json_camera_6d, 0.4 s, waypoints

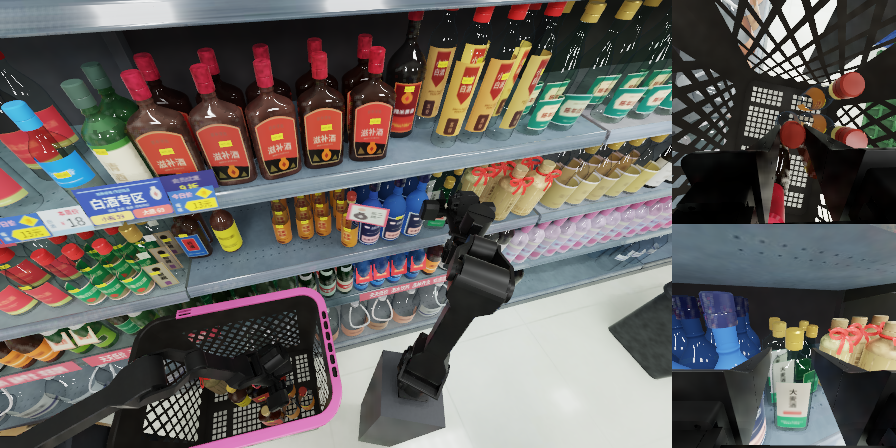R 331 -87 799, 6 -75 66, 100 4 -4, 45. L -183 519 934, 31 52 80, 40 69 -60, 22. Camera 736, 0 -66 -75
{"right": {"position": [0.331, -0.087, 0.799], "rotation": [-0.001, -0.660, -0.751, 0.998, 0.044, -0.040], "gripper": 0.045}, "left": {"position": [-0.183, 0.519, 0.934], "rotation": [0.860, -0.510, -0.004, 0.404, 0.687, -0.603], "gripper": 0.022}}

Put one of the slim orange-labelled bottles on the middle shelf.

{"right": {"position": [0.213, -0.028, 0.748], "rotation": [0.002, -0.662, -0.750, 0.999, -0.026, 0.026], "gripper": 0.045}, "left": {"position": [-0.170, 0.440, 0.879], "rotation": [0.851, -0.525, -0.012, 0.415, 0.687, -0.596], "gripper": 0.000}}
